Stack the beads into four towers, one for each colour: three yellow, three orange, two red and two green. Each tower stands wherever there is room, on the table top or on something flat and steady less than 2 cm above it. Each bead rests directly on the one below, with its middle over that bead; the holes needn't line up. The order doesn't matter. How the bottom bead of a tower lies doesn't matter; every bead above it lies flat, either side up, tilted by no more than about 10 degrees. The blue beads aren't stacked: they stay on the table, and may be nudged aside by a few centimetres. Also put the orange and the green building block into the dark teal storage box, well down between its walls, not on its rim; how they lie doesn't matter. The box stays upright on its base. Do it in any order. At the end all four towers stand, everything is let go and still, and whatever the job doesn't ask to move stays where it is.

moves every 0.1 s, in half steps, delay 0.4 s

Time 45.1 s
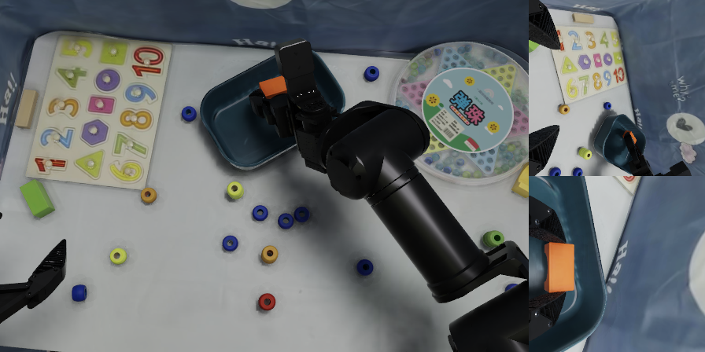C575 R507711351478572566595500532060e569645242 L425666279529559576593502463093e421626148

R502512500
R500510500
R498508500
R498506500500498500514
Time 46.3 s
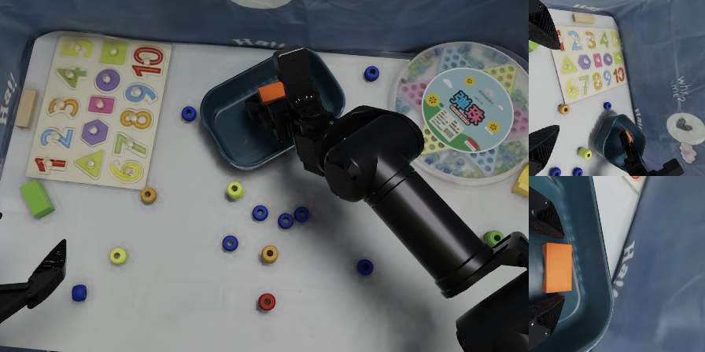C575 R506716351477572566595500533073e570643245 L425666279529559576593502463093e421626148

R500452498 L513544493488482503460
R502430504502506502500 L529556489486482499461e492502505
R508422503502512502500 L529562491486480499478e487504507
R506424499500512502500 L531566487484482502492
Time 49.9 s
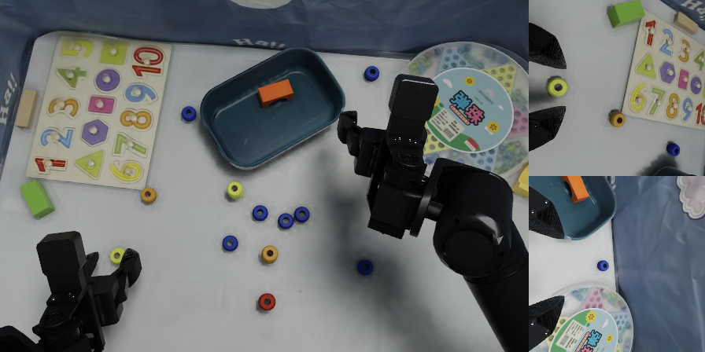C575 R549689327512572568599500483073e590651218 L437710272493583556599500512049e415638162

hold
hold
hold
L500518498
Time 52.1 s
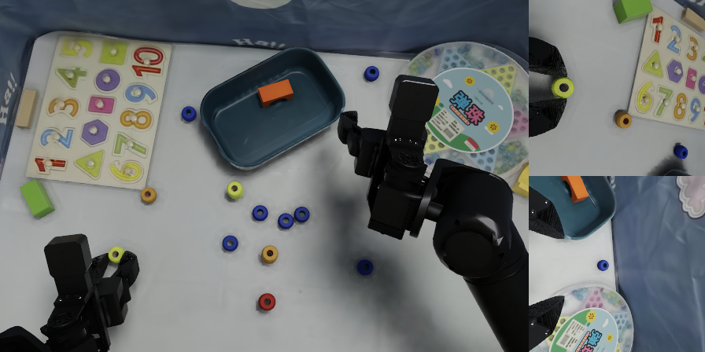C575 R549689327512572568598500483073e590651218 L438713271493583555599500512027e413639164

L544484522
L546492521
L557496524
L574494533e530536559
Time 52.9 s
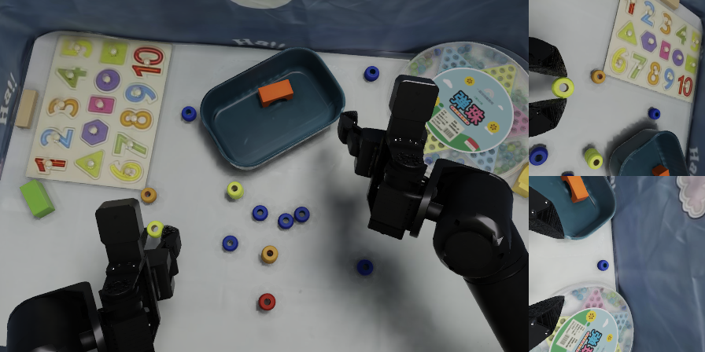C575 R549689327512572568598500483073e590651218 L459700281492583556599501513027e425652178

L548500519e518514538
L546500519e512512539
L547504523
L555504522
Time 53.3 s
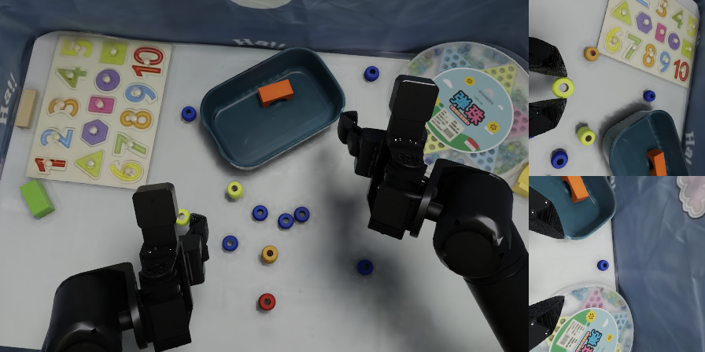C575 R549689327512572568598500483073e590651218 L468700286492583556599501513027e429656186

L544502518
L527502511e503504528
L521504510e493504527
L517508510
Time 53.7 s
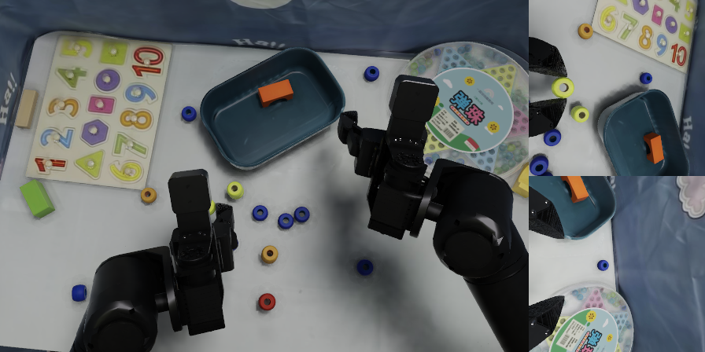C575 R549689327512572568598500483073e590651218 L479700290493583556599501512027e434659194

L517508508
L515506509
L515506507
L513504505e490500519
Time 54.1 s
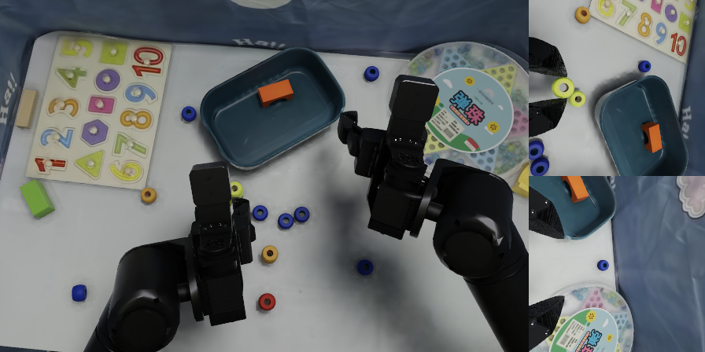C575 R549689327512572568598500483073e590651218 L485701293493583556599500512027e437660198

L513504505e486500522
L507504505
L508504503
L504502504
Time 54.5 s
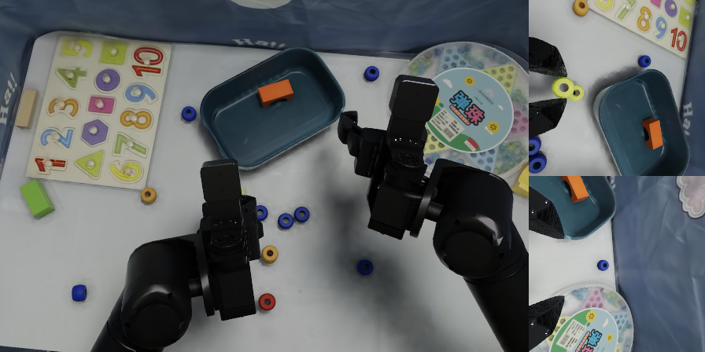C575 R549689327512572568598500483073e590651218 L487703294493583556599500512027e438661200

L504500504
Le495500509
Le493500507
hold
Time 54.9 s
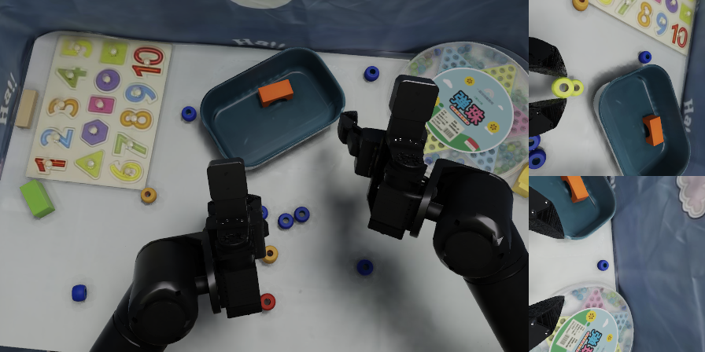C575 R549689327512572568598500483073e590651218 L489703295493583556599500512027e436661203

hold
hold
hold
hold
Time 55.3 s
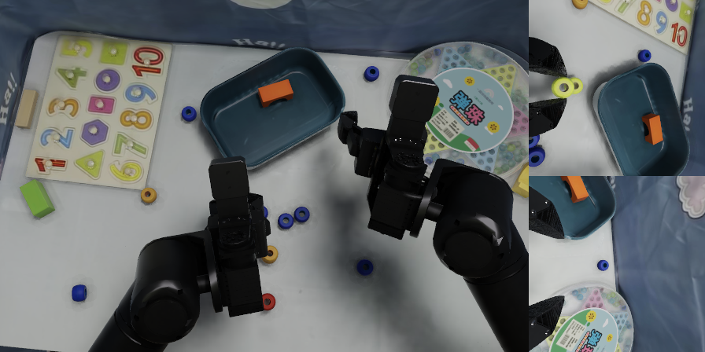C575 R549689327512572568598500483073e590651218 L490703295493583556599500512027e436661204

L497508510
L494512519
L492512523
L492508519
L493508515
L495506513e484498520
L495504511e484498522
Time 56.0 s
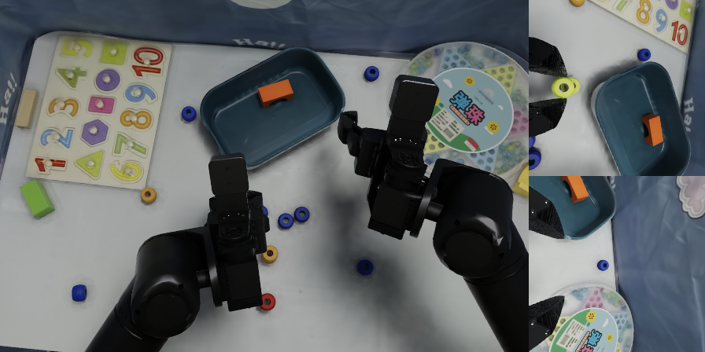C575 R549689327512572568598500483073e590651218 L489705297493583556599500512027e436661205

L497506506
L500510502
L500510502
L498506502
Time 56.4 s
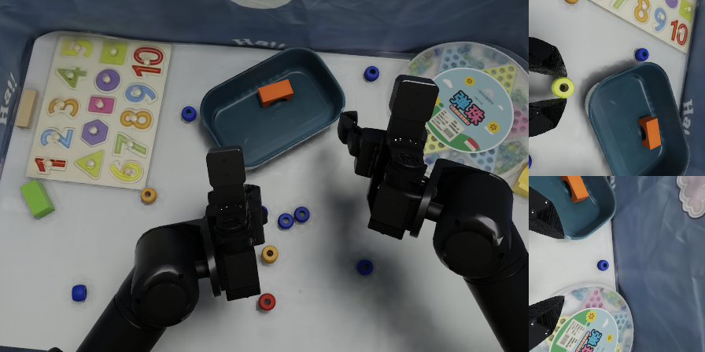C575 R549689327512572568598500483073e590651218 L488706300493583556599500512027e434661208

L498502502500500500525
L500500502500500500525
L500500500500500500520e489498509
L500500500500500500508e489498509
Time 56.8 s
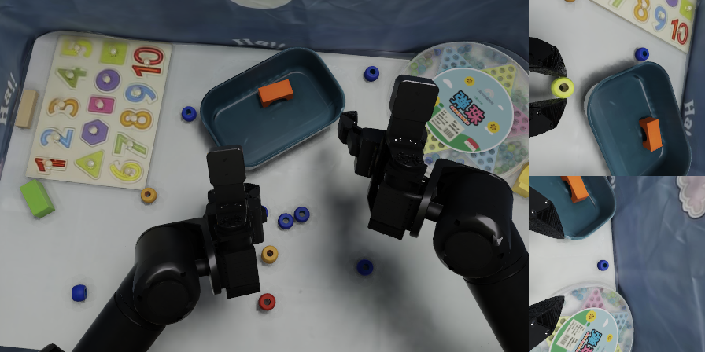C575 R549689327512572568598500483073e590651218 L488708300493583556599500512027e433661209

hold
hold
hold
hold
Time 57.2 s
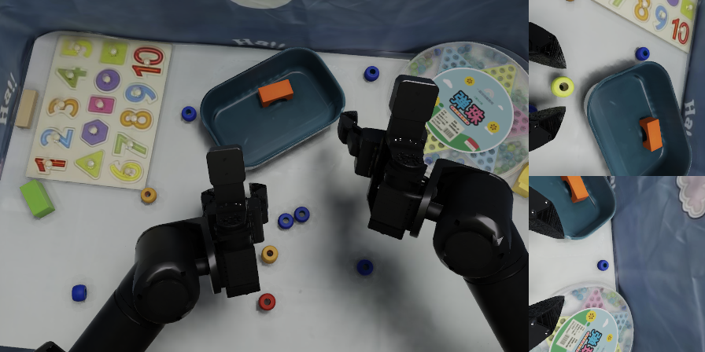C575 R549689327512572568598500483073e590651218 L488708301493583556599500512050e432660210

L500478500
L500456500
L474452505502498500500
L448460503504494498500
L436472501502494502500
L434484499502492502500
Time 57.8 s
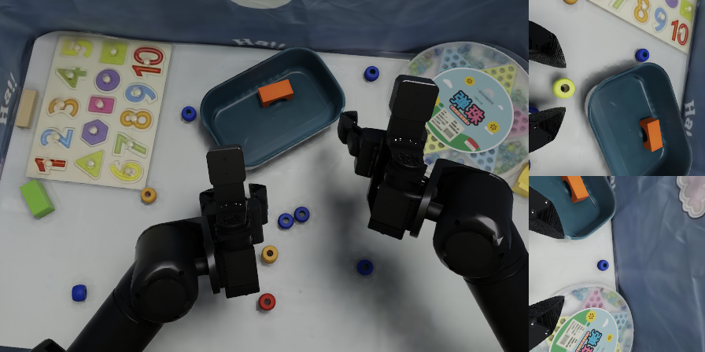C575 R549689327512572568598500483073e590651218 L488706300493583555599501512051e431660210

L428490499504490502500
L421494498504490502500
L423494498504490502500
L421496498504490502500e475490456
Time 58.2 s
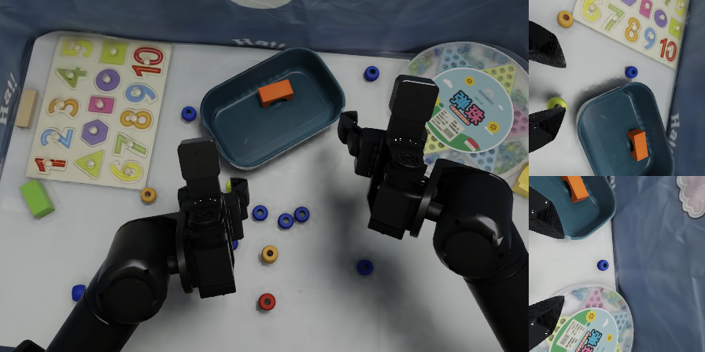C575 R549689327512572568598500483073e590651218 L479699300491582556599500515051e427659209

L423498496504490502500e483490453
L421498496504488500500
L421498496504488502500
L419498498504488504500
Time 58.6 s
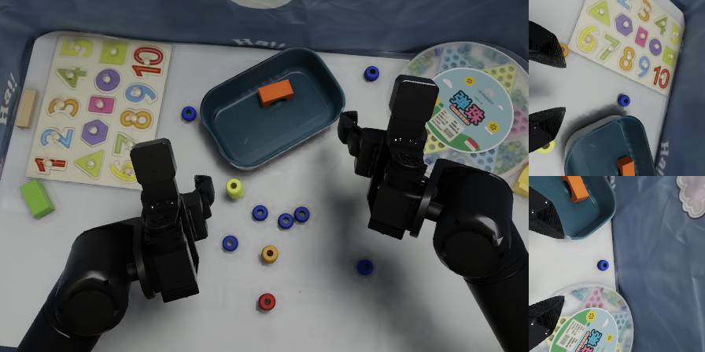C575 R549689327512572568598500483073e590651218 L464697300487580558598500522051e419657203

L423500498502490502500e486486465
L421500496502490502500e490486463
L421498496504488502500
L423500496504490502500
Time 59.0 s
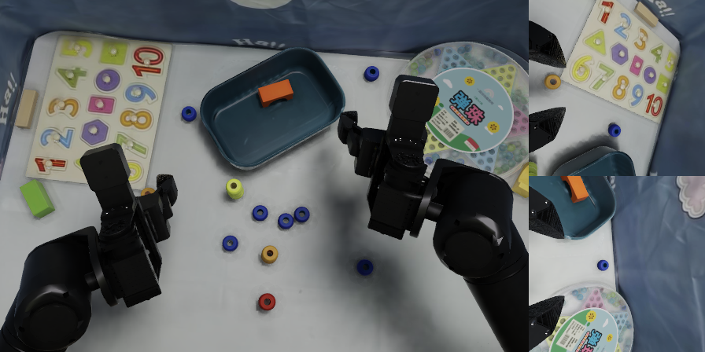C575 R549689327512572568598500483073e590651218 L449697300482579559596500529051e414654195

L421500498504490504500
L421500498504488504500
L421504496502488502500
L421508496502490502500
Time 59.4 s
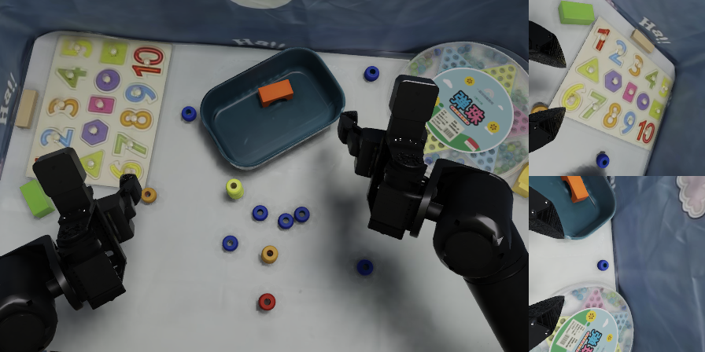C575 R549689327512572568598500483073e590651218 L434697300478577560593499536051e411651189

L421508496504490504500e496488476
L425514496502490504500e502492478
L437518494502490502500
L447516495502492502500
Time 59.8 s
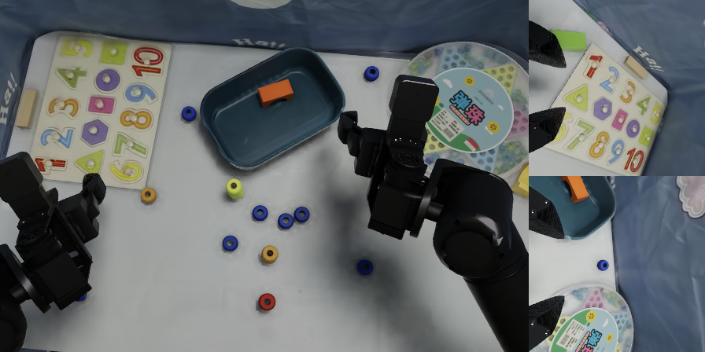C575 R549688327512572568598500483073e590651218 L420697299473575560591499542051e407647184

L459516496500492502500
L474510497
L484512500
L486514501502498500500
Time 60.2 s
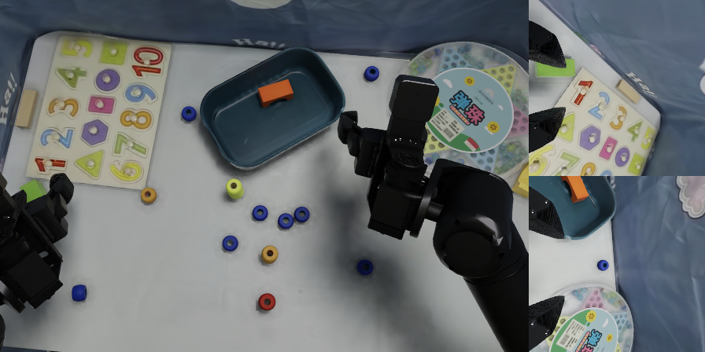C575 R549688327512572568598500483073e590651218 L406700299468573560588500548051e406645181

L488518497
L494516497500498500500
L496514496
L496510500502498498500
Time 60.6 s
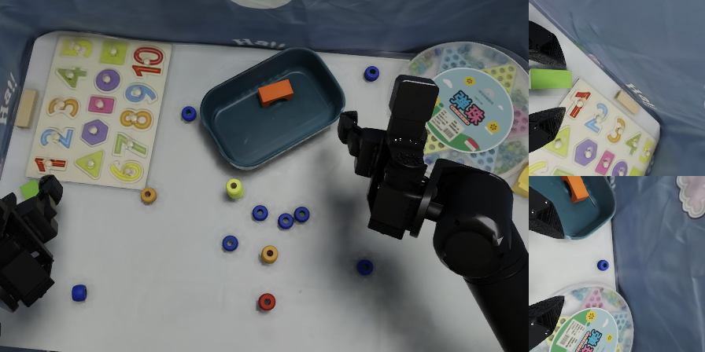C575 R549688327512572568598500483073e590651218 L401702299465572559586500550051e406645180

L496510500
L496512498
L496512496500498500500
L498506498
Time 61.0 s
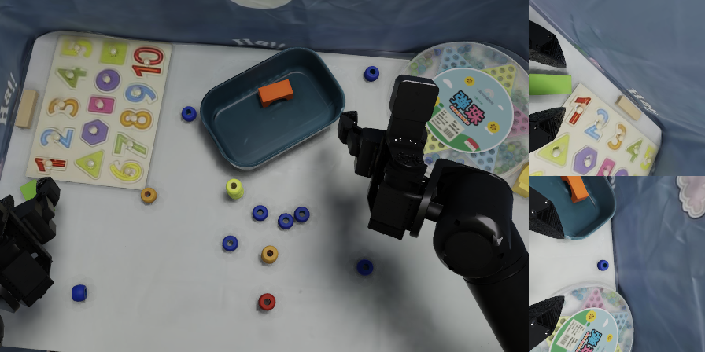C575 R549688327512572568598500483073e590651218 L399705299464572559586500551051e407645180

L502504498
hold
hold
hold
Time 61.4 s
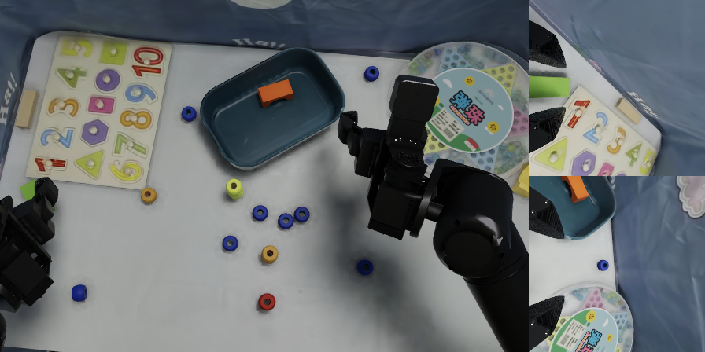C575 R549688327512572568598500483073e590651218 L398707299463572559585500552051e407645179

hold
L500526500
L498552502
L502552498
L504536500
L502520502500500500488
L502512502500500500488
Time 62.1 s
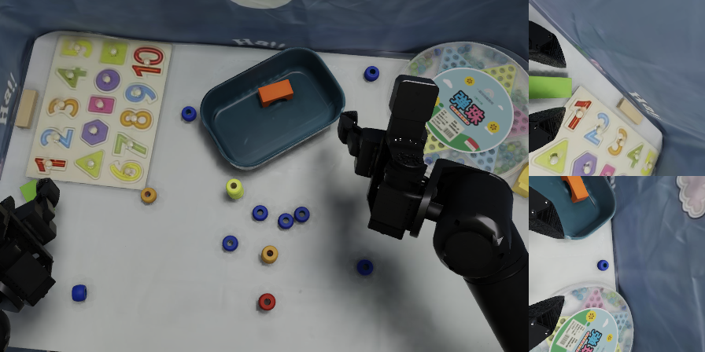C575 R549688327512572568598500483073e590651218 L397710299463571560585500552051e408645179

L500504502500500500471
L500500502500500500477
L500498502500500500484
L500498502500500500491
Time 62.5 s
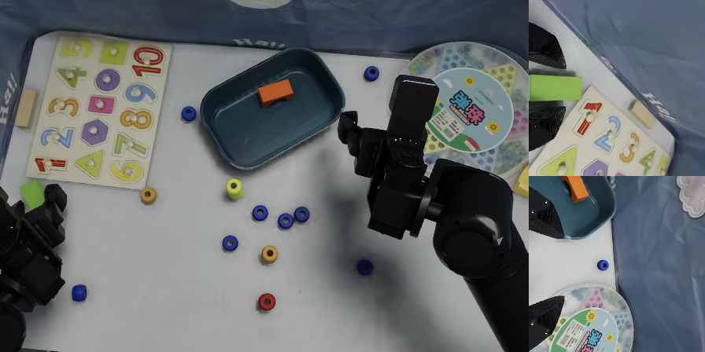C575 R549688327512572568598500483073e590651218 L397717299463572559585500553046e409647180

L500498502500500500491
L500498502500500500491
L500474502
L500450502
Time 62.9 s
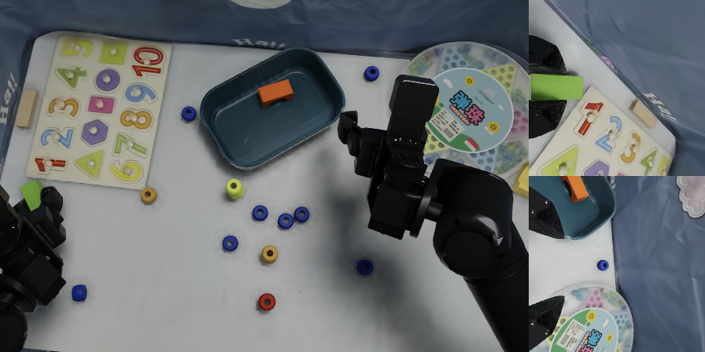C575 R549688327512572568598500483073e590651218 L398717299464572559585500553030e409647180

L517422510502504502490
L534408517
L551426525502506500490
L557448530504506502490e521524528
L563464526e527528531
L546478517
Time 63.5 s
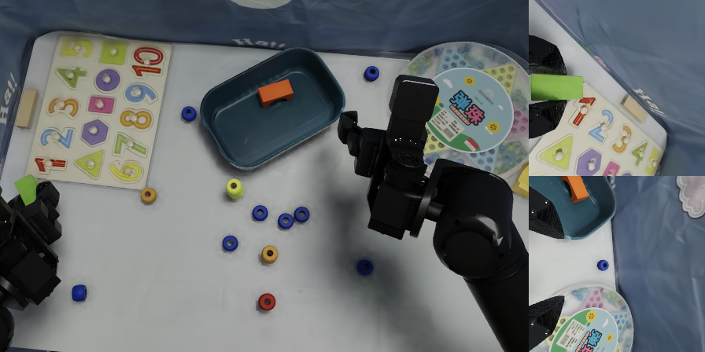C575 R549688327512572568598500483073e590651218 L401707299464573558585500552030e408646181

L548484519502504498490
L558490520500504498490
L575488526500506498490
L550492519
